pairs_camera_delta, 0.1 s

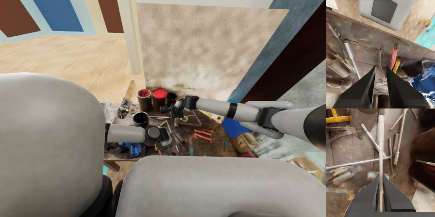R 68 62 679, -24 59 77, -13 -81 57, 8. L 7 223 582, -8 58 81, -94 23 -25, 24. Base. Camera 614, 3 -69 -73

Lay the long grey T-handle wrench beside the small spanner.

R: position x=+3 y=-22 z=+21 rotation rx=+2.9 ry=+1.1 rz=-0.6 grip=-8 | L: position x=+0 y=+0 z=+0 rotation rx=+0.0 ry=-0.1 rz=-0.1 grip=-1
